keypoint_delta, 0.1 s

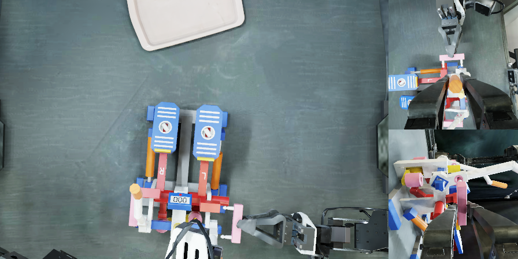R 96 749 -138, -100 -2 8, 2 -100 2, 11. L 41 608 -159, 51 85 11, -9 18 -98, 13. Camera 871, 2 100 3, 100 -2 0

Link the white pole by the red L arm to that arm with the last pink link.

R500500500500489501500511500 L502500494503497518501500493
